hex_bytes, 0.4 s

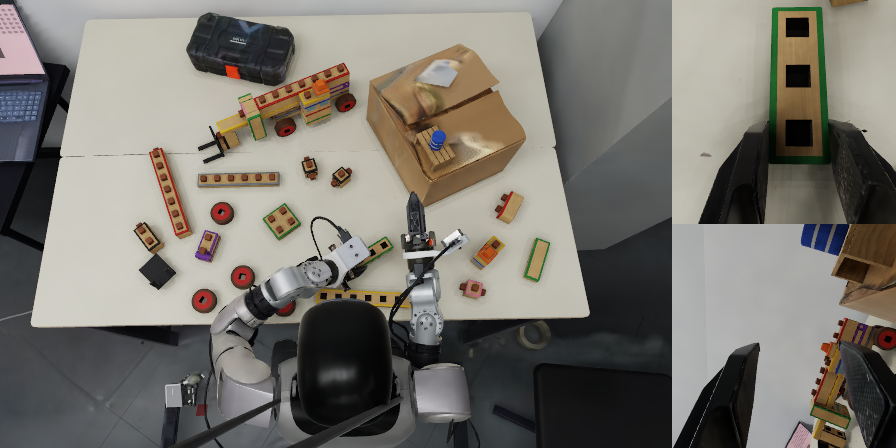R 139 837 331, -8 -26 96, 23 93 27, 45. L 38 1004 254, 60 70 38, 53 0 -85, 31. Camera 1034, -1 95 32, 100 1 0

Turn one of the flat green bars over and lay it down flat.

8008008008008008006EE7AE80184F800800800FFF
